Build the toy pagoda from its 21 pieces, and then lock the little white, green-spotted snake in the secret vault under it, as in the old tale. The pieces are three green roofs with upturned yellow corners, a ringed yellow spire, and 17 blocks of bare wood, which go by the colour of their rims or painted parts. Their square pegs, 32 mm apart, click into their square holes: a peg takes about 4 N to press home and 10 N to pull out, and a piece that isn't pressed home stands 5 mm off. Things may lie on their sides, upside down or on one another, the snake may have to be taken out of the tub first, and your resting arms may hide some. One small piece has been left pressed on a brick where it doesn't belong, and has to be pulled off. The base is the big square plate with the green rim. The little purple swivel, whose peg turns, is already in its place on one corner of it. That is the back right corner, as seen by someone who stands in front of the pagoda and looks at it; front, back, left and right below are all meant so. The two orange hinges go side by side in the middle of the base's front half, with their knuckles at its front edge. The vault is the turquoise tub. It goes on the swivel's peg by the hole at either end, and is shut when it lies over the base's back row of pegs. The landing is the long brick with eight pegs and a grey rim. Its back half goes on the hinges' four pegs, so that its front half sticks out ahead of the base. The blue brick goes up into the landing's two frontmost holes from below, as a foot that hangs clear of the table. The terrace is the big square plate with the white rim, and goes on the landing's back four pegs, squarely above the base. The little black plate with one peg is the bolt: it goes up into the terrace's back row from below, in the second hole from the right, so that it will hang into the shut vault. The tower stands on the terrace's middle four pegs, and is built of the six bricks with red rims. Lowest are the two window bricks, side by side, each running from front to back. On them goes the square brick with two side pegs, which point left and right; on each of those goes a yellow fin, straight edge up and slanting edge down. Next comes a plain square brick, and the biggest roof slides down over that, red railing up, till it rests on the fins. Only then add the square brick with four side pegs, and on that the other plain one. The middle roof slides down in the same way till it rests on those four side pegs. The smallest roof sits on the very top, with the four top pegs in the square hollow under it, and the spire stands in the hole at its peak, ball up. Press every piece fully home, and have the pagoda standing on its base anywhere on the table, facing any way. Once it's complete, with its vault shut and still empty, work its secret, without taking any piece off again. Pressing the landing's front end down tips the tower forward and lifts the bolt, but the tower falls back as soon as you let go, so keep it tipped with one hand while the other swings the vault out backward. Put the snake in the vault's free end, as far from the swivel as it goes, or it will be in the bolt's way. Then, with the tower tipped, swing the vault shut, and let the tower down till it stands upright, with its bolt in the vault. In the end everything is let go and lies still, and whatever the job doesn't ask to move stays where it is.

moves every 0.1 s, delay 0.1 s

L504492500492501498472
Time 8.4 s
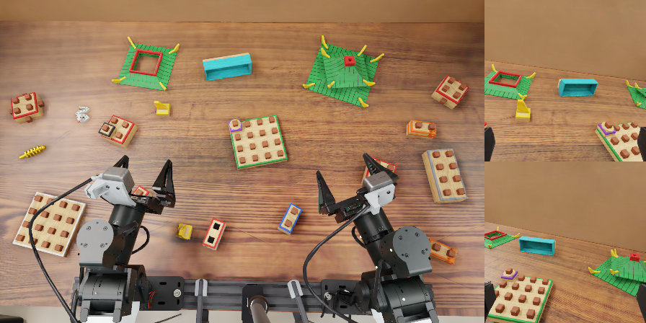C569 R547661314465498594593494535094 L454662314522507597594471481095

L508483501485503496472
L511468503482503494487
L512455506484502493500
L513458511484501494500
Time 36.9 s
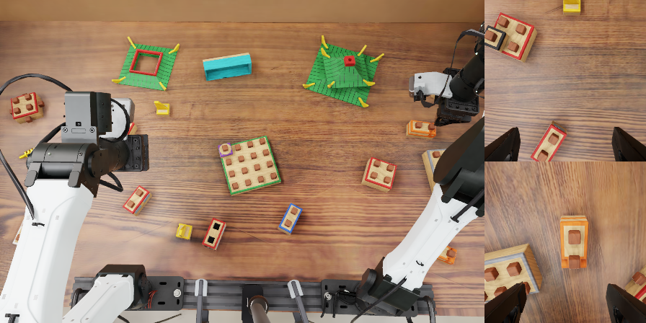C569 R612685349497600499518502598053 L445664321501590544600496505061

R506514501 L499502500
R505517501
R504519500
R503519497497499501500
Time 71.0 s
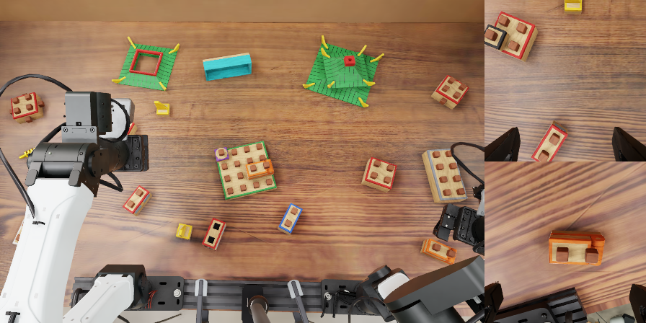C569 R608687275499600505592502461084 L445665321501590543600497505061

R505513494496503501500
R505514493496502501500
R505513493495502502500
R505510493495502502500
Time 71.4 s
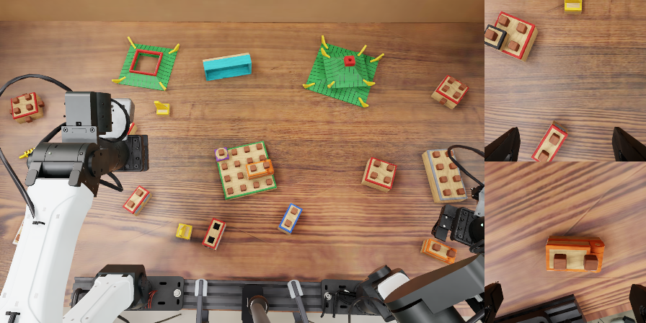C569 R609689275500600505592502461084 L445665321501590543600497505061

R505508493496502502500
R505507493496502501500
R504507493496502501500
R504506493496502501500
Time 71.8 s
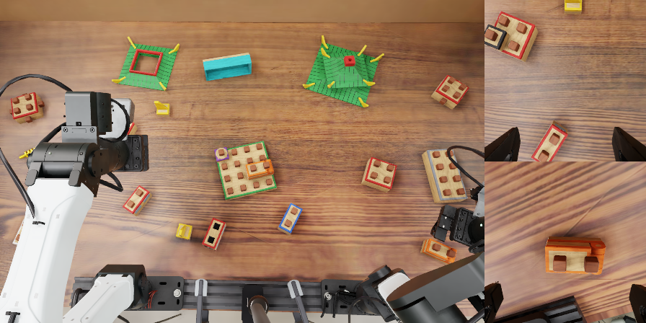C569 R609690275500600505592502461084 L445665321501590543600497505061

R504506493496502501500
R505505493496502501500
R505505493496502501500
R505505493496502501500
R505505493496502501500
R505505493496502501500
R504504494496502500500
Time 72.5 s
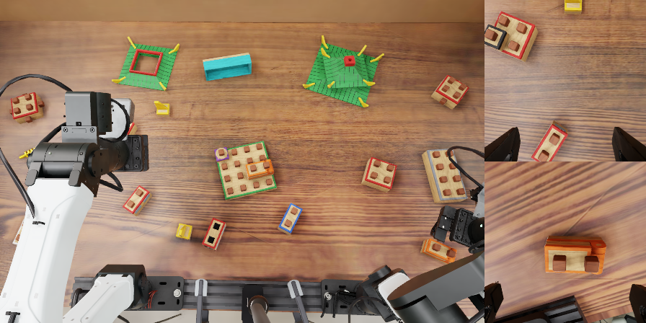C569 R609691275499600504592503460084 L445665321501590543600497505061

R504502496497501500500
R503501497
R503500498
R503500499
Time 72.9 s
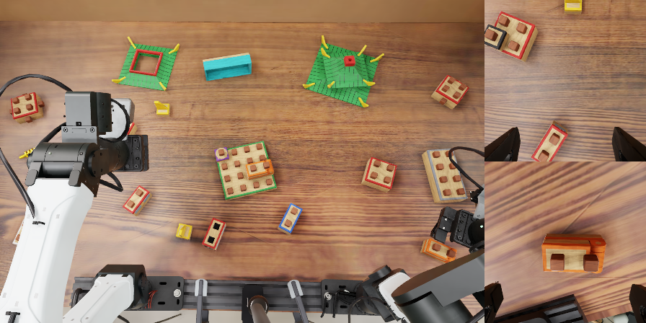C569 R609692274498600503591503459084 L445665321501590543600497505061

R503500499
R503500499
R503499499
R503499499
R503499499
R502499499
R502499499
R502499500
R502499500
R503509499
R504519498499501499500
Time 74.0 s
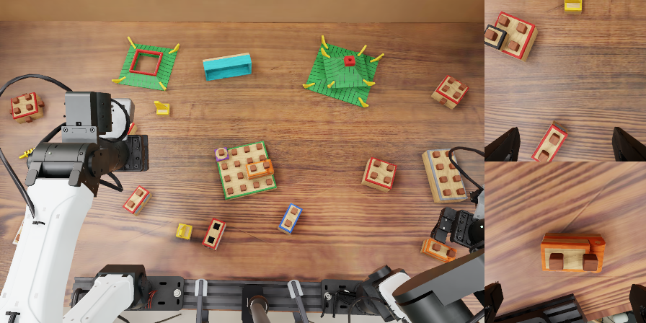C569 R609692274498600503591503459084 L445665321501590543600497505061

R501528496
R498529494
R498524495
R498520495
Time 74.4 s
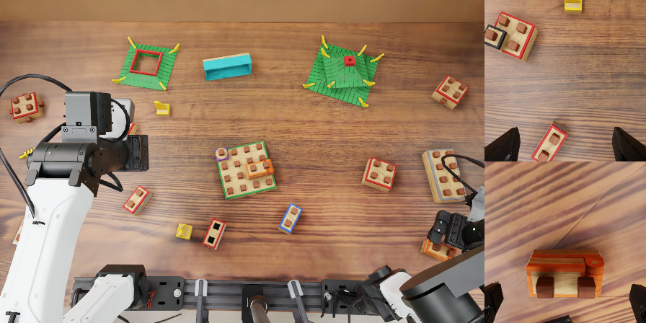C569 R611700274499600503591502458084 L445665321501590543600497505061

R498516496
R497514496
R498512497
R498509497
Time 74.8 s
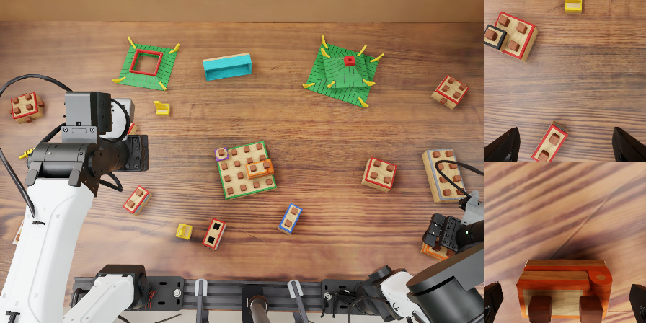C569 R611705274499600503591502458084 L445665321501590543600497505061

R498508497
R498509497
R498510497
R498508497
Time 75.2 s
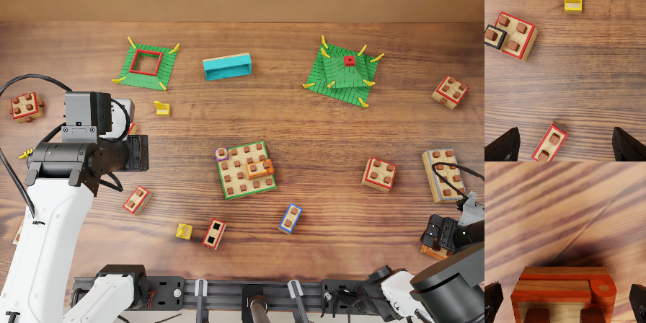C569 R611708274499600503591502458084 L445665321501590543600497505061

R498505497
R499503497
R499502497
R499502497
R499502498
R499502498
R498502498
R499502498
R499502498
R499502498
R499502498
R499502498
R499501498
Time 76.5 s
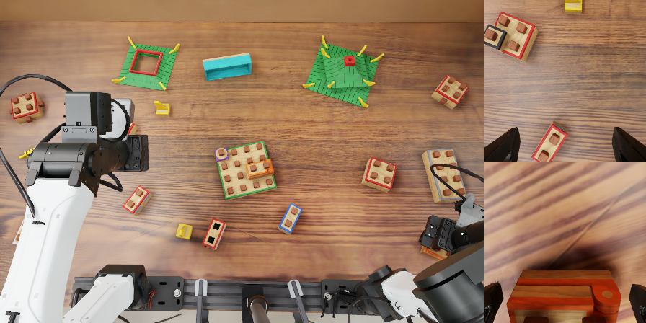C569 R611709273499600502591502458084 L445665321501590543600497505061

R499501498
hold
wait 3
R500500500500500499460
R500500500500500499460
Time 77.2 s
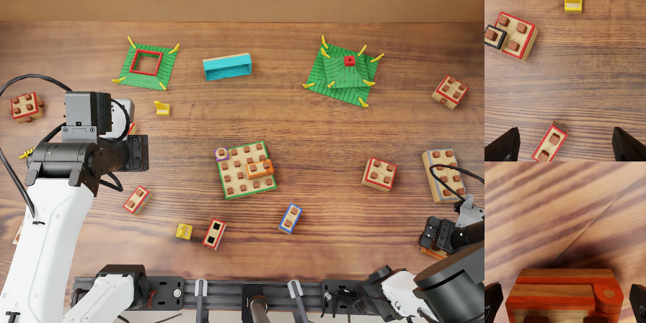C569 R610709273498600501591502458074 L445665321501590543600497505061

R500499500500500499460
R500499500500500499460
R500499500500500499460
hold
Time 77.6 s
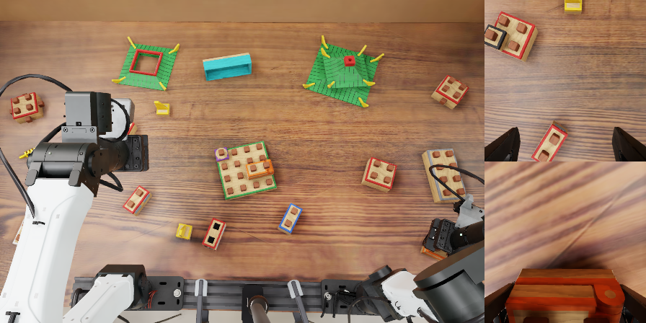C569 R610710273498600501591502458063 L445665321501590543600497505061

R500486500
R500472500
R503457515502497499490
R511448534505495496490
R509457546505494497490
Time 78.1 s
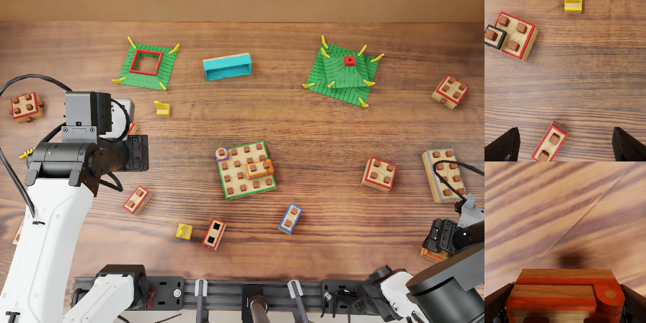C569 R608702272495600498591504459063 L445665321501590543600497505061

R501469549505494499490
R496479549504494502490
R495486535503497502490
R492486536503497502490
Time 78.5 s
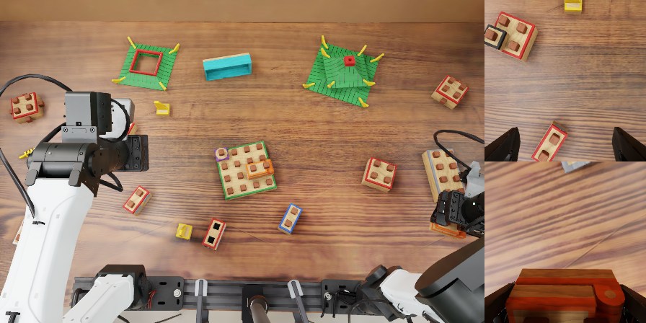C569 R609694285497600500595503469063 L445665321501590543600497505061

R487485539503497503490
R485483547503495503490
R489487536503498503490
R485487535503498503490
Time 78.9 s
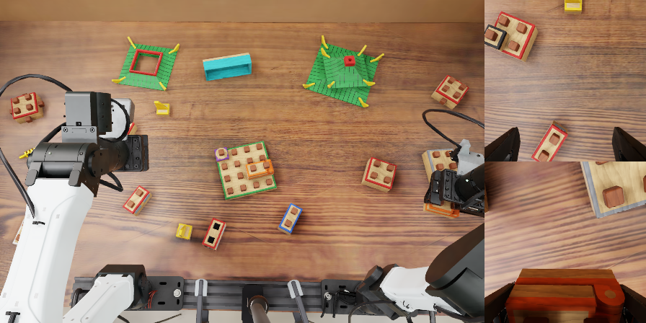C569 R606691296495600499597505475063 L445665321501590543600497505061

R480487537502497504490
R475485544503495504490
R482488534503497503490
R479489531503497503490
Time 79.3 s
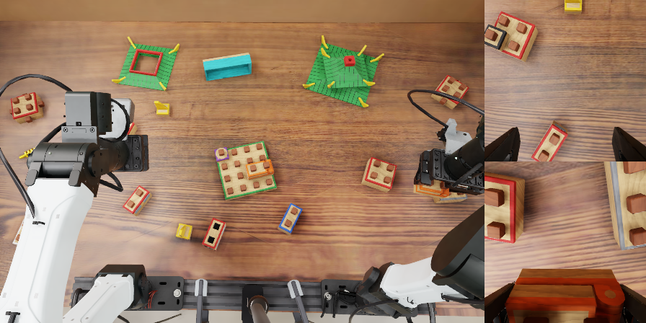C569 R601688306493600499598507481063 L445665321501590543600497505061

R474488533502497504490
R468488539501495504490
R475490530502497504490
R474491528502498504490
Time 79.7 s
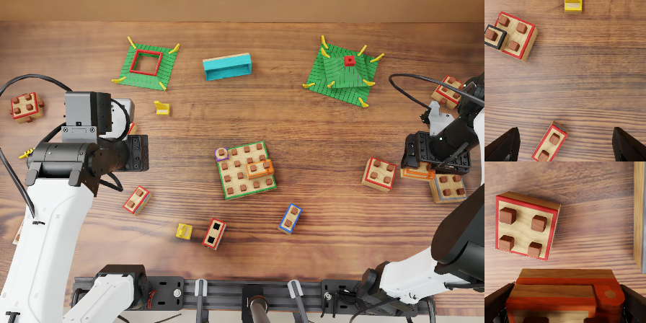C569 R594686315491600498599509488063 L445665321501590543600497505061

R469489528501497504490
R461489533501495504490
R470491525501497504490
R469492523501498504490
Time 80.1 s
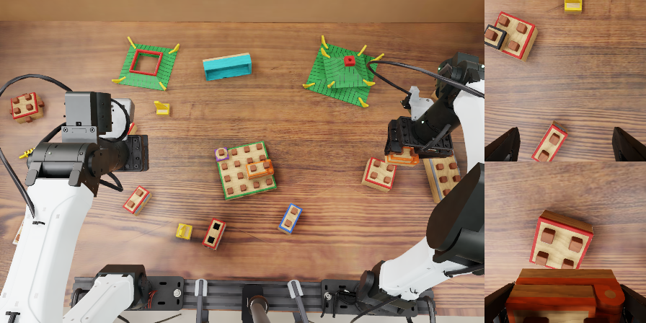C569 R586685322489599496599510494063 L445665321501590543600497505061

R465491523500498503490
R457491527500496504490
R466492520500497504490
R466493517500498504490
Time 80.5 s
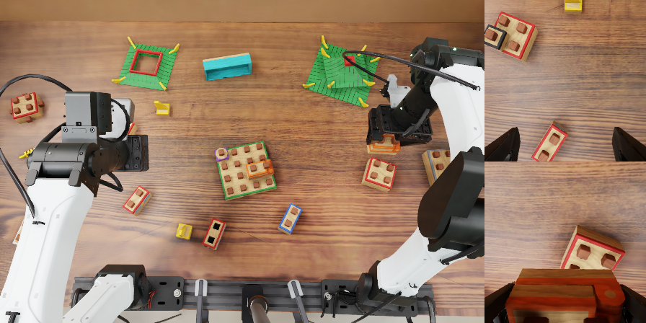C569 R576684329488599494599512499063 L445665321501590543600497505061

R462492516500497504490
R453492519500496504490
R463494515500498504490
R463495513499498503490
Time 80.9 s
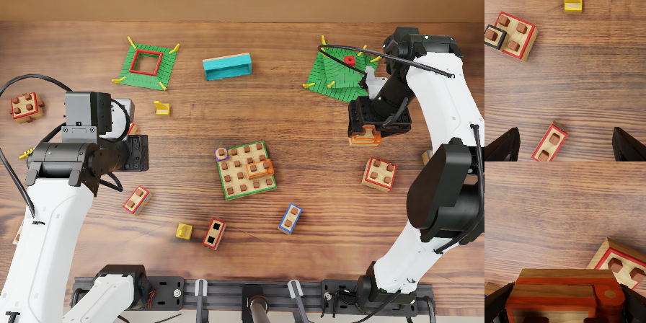C569 R566683333487599492599513504063 L445665321501590543600497505061

R460494511498497503490
R451494512499496503490
R462495509500498504490
R462495506499498504490
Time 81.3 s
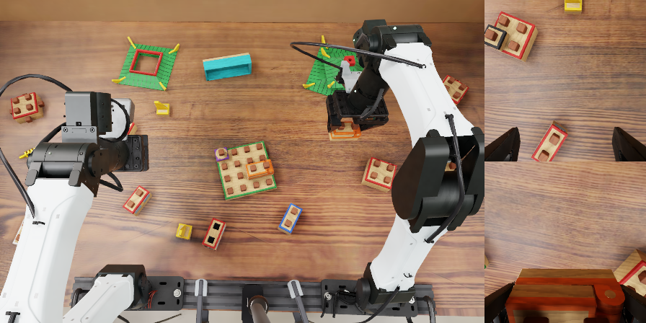C569 R555683336487599490599514509063 L445665321501590543600497505061

R459495505498497503490
R450495505498496503490
R460496503499497503490
R461496501498498503490
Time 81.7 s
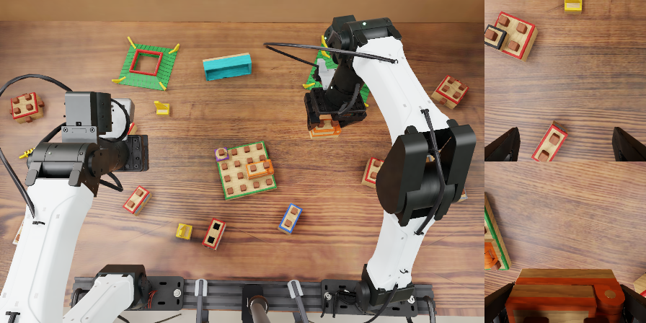C569 R544682337487598487598515514063 L445665321501590543600497505061

R458496499498498503490
R450497498498496503490
R460498497498498503490
R461498495498498503490
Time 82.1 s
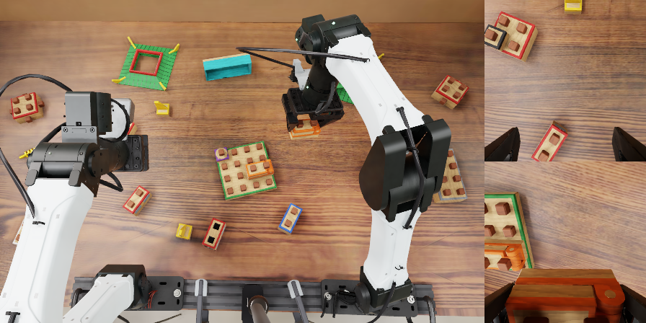C569 R532682337488598485597515519063 L445665321501590543600497505061

R459497493497498503490
R451497490497496503490
R460498491498497503490
R467506493498499502490
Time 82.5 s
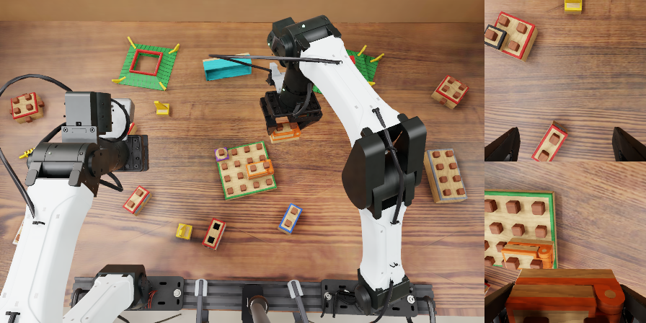C569 R521682335488598482596516524063 L445665321501590543600497505061

R473512496498500502490
R473515497
R474514496498499502490
R480514496498500502490
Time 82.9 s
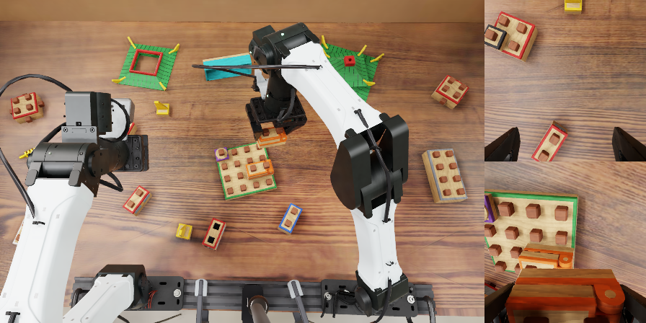C569 R515686334489597481595516525063 L445665321501590543600497505061

R485514498
R490514497497500501490
R491514495496500501490
R491514496497500501490
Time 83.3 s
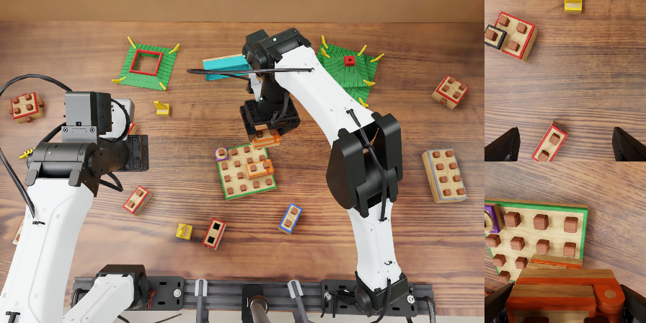C569 R512689335488598482595517525063 L445665321501590543600497505061

R491513496497500501490
R491513496497500501490
R491512495497500501490
R492509494496500501490
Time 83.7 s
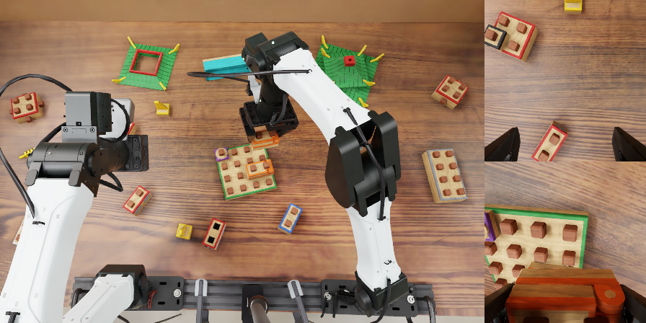C569 R512692335488598482595517525063 L445665321501590543600497505061

R492506494497500501490
R492505495497500501490
R492504495497500501490
R492504495497500501490
R492504495497500501490
R492504495
R492503495
